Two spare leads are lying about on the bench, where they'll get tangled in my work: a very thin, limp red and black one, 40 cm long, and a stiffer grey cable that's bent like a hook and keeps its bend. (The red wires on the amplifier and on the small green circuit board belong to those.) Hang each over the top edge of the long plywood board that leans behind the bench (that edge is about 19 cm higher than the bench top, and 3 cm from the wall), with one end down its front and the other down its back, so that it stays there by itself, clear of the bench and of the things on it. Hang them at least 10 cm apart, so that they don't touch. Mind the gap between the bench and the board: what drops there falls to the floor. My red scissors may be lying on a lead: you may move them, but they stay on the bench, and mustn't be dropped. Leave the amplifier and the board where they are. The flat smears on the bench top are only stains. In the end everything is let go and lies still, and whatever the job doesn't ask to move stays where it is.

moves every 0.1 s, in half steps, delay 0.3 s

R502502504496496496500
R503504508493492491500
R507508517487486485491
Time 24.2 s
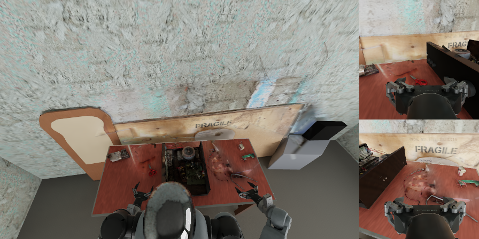C549 R613773342471556578594501535102e586745211 L449779346520532593598498479102e419716193

R508514521482480478491
R510512525480476476487e604442531
R510512527480476476492e603436537
R512516525478478474489
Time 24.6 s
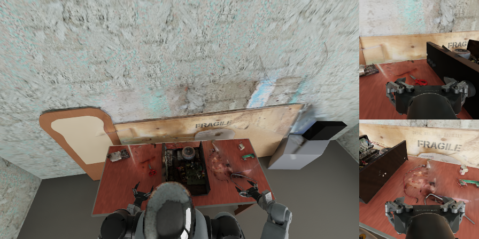C549 R614775344470563571591496541098e594741213 L449779346520532593598498479102e419716193

R510516525478478474493
R510514525478478474489
R512514525478476476493
R512514525478476476489
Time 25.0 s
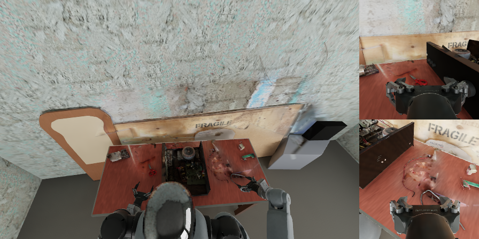C549 R616777349472578556582488556085e613730222 L449779346520532593598498479102e419716193

R514514525480478474492
R512514525480478474489e563400584
R514514527478478474493e558384595
R518514524476476474489
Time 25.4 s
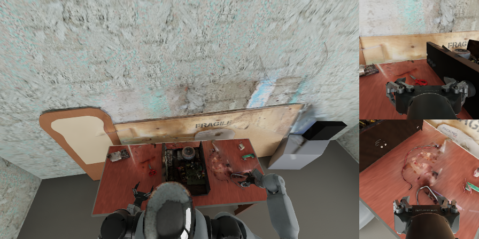C549 R618780354479589539569485571073e629715236 L449779346520532593598498479102e419716193

R520512524478478474492
R524512524480478472489
R524514520479476470493
R521518518476476472489
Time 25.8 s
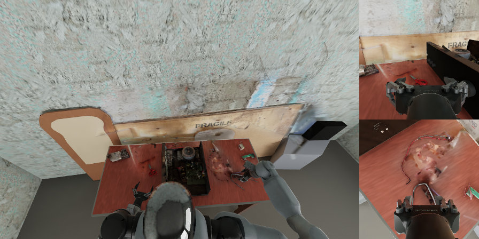C549 R620783360489597523554486583061e638692256 L449779346520532593598498479102e419716193

R516518522476476472492
R518516526478478474489
R514516525478478474493
R514528521484482478491
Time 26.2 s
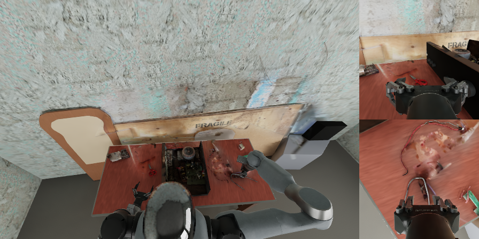C549 R623785365506599508537490592049e635665283 L449779346520532593598498479102e419716193

R511538517487486485494
R511538507491490489500e464500563
R509526509495494492500e470496548
R510520503496496496500
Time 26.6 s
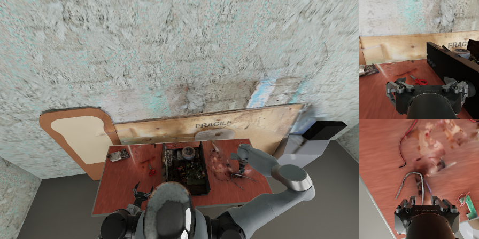C549 R626789369521598497523498597038e627658304 L449779346520532593598498479102e419716193

R506520501
R504518498
R502514500
R500512502
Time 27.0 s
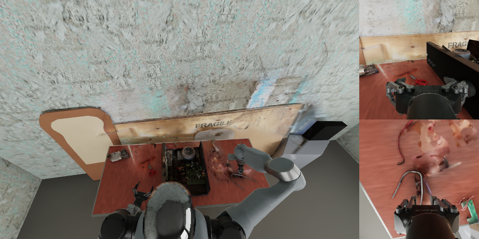C549 R627795370525597495519500598035e622659312 L449779346520532593598498479102e419716193

R500512502e489496515
R500512502e486494517
R506510501
R504504502
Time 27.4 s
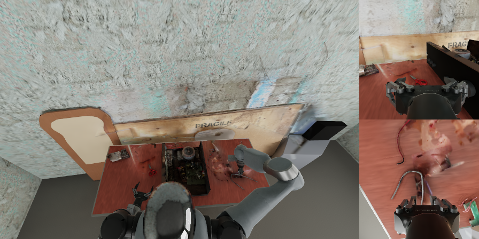C549 R628798370525597495519501598035e622660313 L449779346520532593598498479102e419716193

hold
hold
hold
R502512500
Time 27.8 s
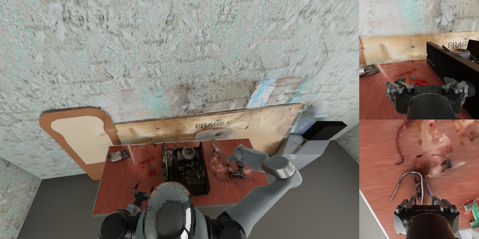C549 R628799370525597495519501598035e620660315 L449779346520532593598498479102e419716193

R504522498
R505534494
R504538496500498500500
R502534498
R502528500
R500518502
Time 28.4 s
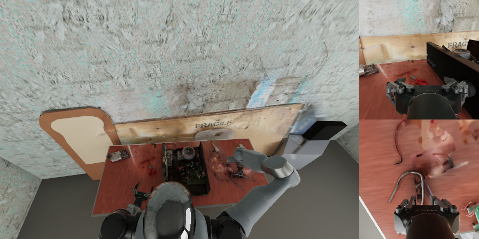C549 R629804370525597495519500598035e620663316 L449779346520532593598498479102e419716193

R500512500e489498513
R498506502502500500465e489494511
R500506500502498500465
R499504494498498500477
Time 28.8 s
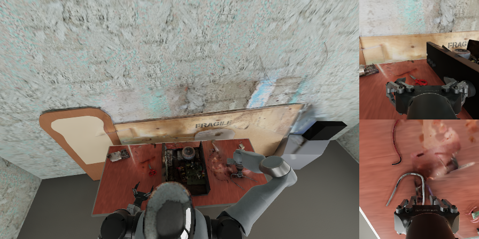C549 R629809370525597495519501598034e620666318 L449779346520532593598498479102e419716193

R499502494
R498502496
R500502496
R500490496
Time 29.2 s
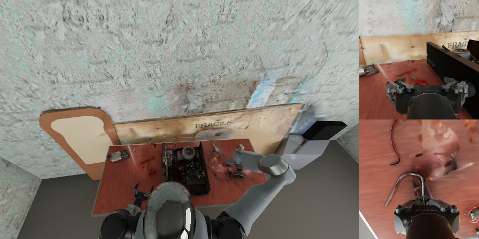C549 R629809370526597496518500598004e619665320 L449779346520532593598498479102e419716193

R500478496
R500442502
R500414504
R499438508
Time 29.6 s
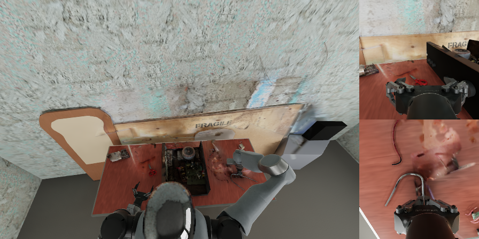C549 R629808369526596495518501598004e618664319 L449779346520532593598498479102e419716193

R499478506
hold
hold
hold
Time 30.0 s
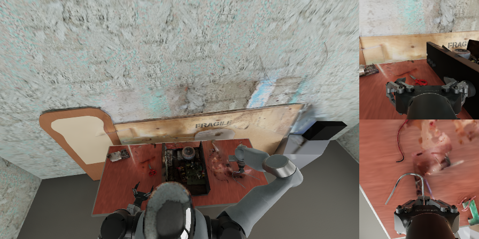C549 R629797370526597495518500598004e619657315 L449779346520532593598498479102e419716193

R497494510506506501497
R494488520510510503497
R488478543519518508497
R485468561525524508497
R484464567527528508497e512494479
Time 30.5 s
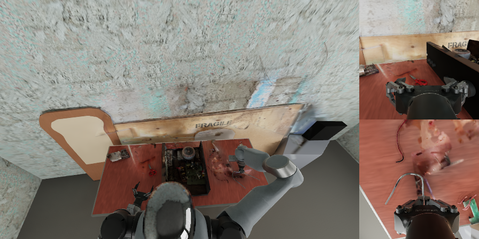C549 R629796371525597497521498598004e620657313 L449779346520532593598498479102e419716193

R484462571529528509497e510494481
R488462569529526509497
R486462567529526509497
R482464565527528510497
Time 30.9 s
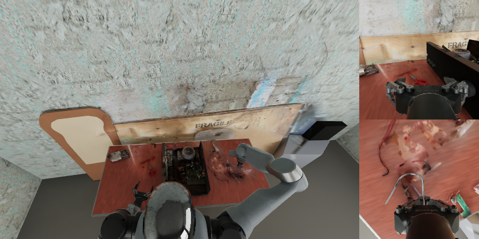C549 R625790383519598510540482590004e623657309 L449779346520532593598498479102e419716193

R480464565527528510497e501494494
R484466565527528508497e496490500
R488462565528526506497
R482462567527526508497
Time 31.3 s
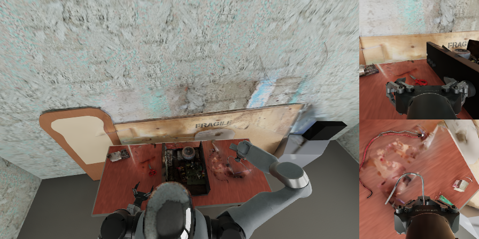C549 R623784394516596524557471577004e626659305 L449779346520532593598498479102e419716193

R482466563527526510497e498502504
R487480539516514505497e487484513
R492476539516514503497
R489468557524522506497
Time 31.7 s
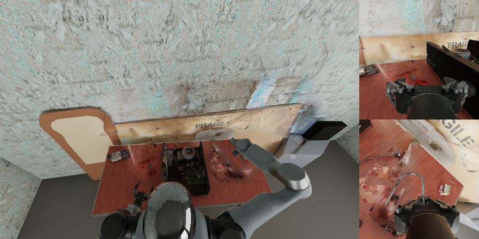C549 R620777407517590539573462556004e626660305 L449779346520532593598498479102e419716193

R488476541518516506497e484488517
R486478541516516505497e478478524
R493466556520522504497
R490472547516514503497
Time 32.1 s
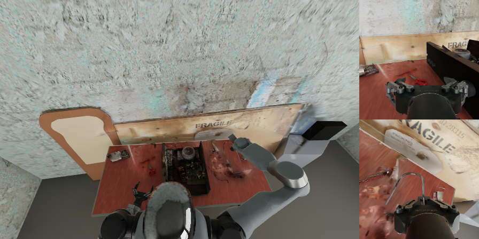C549 R617773416519585549581459541004e625659307 L449779346520532593598498479102e419716193

R488476545518514504497
R489468557522522506497e475490532
R486474547516516505497e471482532
R490468549518516504497
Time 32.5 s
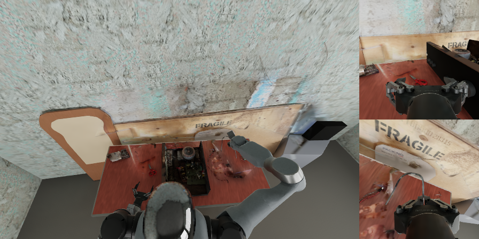C549 R616768425522580556587458526004e622658311 L449779346520532593598498479102e419716193

R493466558522522506497
R488474549516516505497
R485472551518516506497
R489466559522522506497
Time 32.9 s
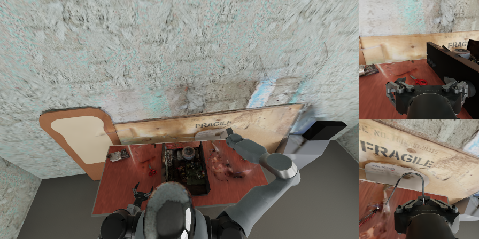C549 R613762435527573562591460507004e618657316 L449779346520532593598498479102e419716193

R486474549518516504497
R485472551518516506497
R489468557519522508497
R485470551518518506497
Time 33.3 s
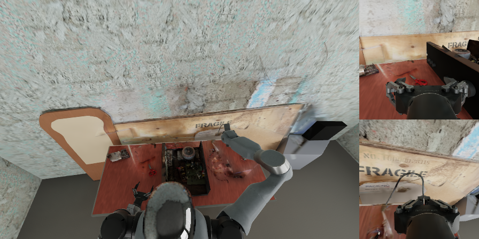C549 R611757445533566568593464490004e614660322 L449779346520532593598498479102e419716193

R485470551518518504497
R489470557520522506497
R485472551518516506497
R489474553516516505497
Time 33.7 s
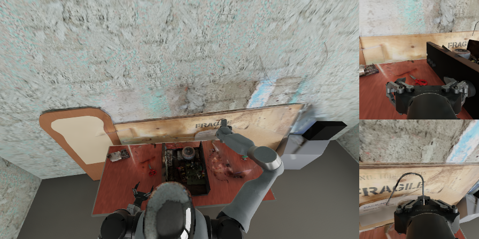C549 R608751455539559571592470473004e609663329 L449779346520532593598498479102e419716193

R493474560518518506497
R485472561518516506497
R491480561512514503497
R492482568510512503497
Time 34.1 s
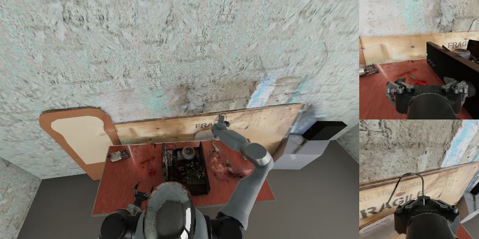C549 R606746466546552572588478459004e602667336 L449779346520532593598498479102e419716193

R494486550508506501497
R496492550
R497498560
R493522554
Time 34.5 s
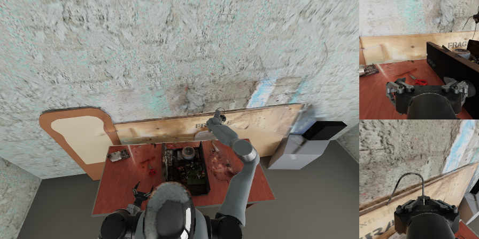C549 R603743478551547572585484450004e590673344 L449779346520532593598498479102e419716193

R499546538
R505570516
R504572504
R504550500
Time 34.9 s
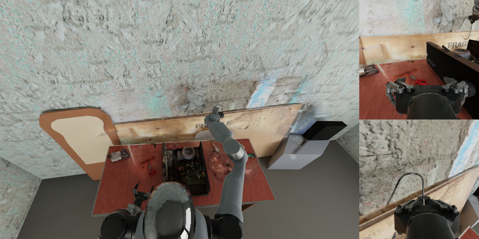C549 R602745488551546573585485450004e580681349 L449779346520532593598498479102e419716193

R504542500
R502538502
R502542500
R500534500
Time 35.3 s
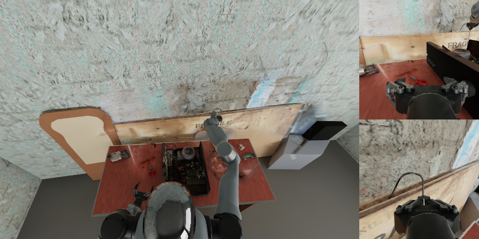C549 R602758489551546572585485449004e574692350 L449779346520532593598498479102e419716193

R500516500
R502512500
R500514502
R500516502
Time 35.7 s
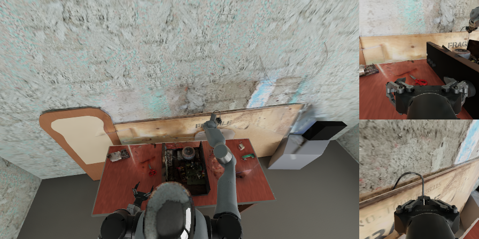C549 R602765489551547572585485449004e571698350 L449779346520532593598498479102e419716193

R498512500
R502508500
R500508502
R500510500
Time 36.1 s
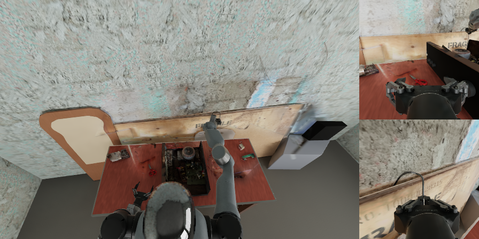C549 R602768489551546572585485449004e569701350 L449779346520532593598498479102e419716193

R500510500
R500504500
R500500502
hold
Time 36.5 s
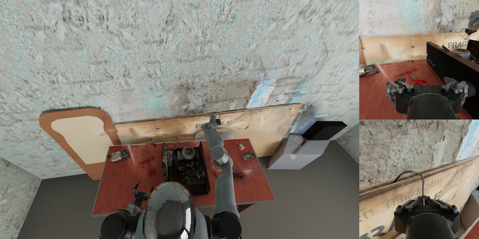C549 R602770489551546572585485449004e568703350 L449779346520532593598498479102e419716193

hold
hold
hold
R498502496
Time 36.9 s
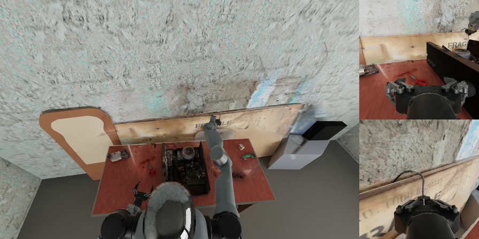C549 R602771489552546572585485449004e567703350 L449779346520532593598498479102e419716193

R501502494
R503506492
R503504494
R503508492
R502504496
